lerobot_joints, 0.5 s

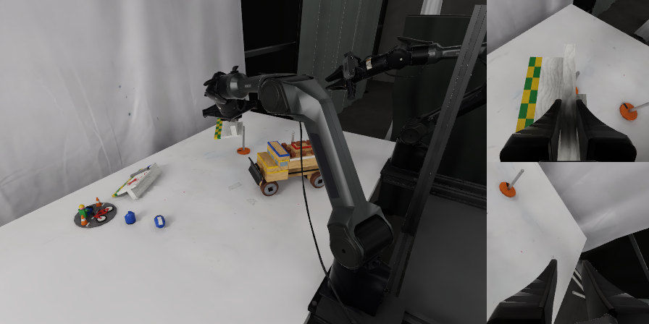R joints 1 49 -33 -6 18 -49, 284 -302 259, 88 -3 -47, 37 -58 73, 26. L joints -19 128 -109 -51 46 57, 496 -24 177, 34 -70 -63, -82 -54 17, 16. Camera -47 715 497, 50 -73 -47, -83 -56 0
{"right_j1.pos": 1.2, "right_j2.pos": 49.5, "right_j3.pos": -32.7, "right_j4.pos": -5.7, "right_j5.pos": 18.2, "right_j6.pos": -49.2, "right_grip.pos": 26, "left_j1.pos": -19.4, "left_j2.pos": 128.5, "left_j3.pos": -108.9, "left_j4.pos": -50.8, "left_j5.pos": 46.1, "left_j6.pos": 57.2, "left_grip.pos": 16}

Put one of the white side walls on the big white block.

{"right_j1.pos": 4.9, "right_j2.pos": 52.4, "right_j3.pos": -32.1, "right_j4.pos": -15.1, "right_j5.pos": 11.1, "right_j6.pos": -48.5, "right_grip.pos": 25, "left_j1.pos": -22.2, "left_j2.pos": 121.2, "left_j3.pos": -105.5, "left_j4.pos": -55.8, "left_j5.pos": 50.2, "left_j6.pos": 59.2, "left_grip.pos": 0}
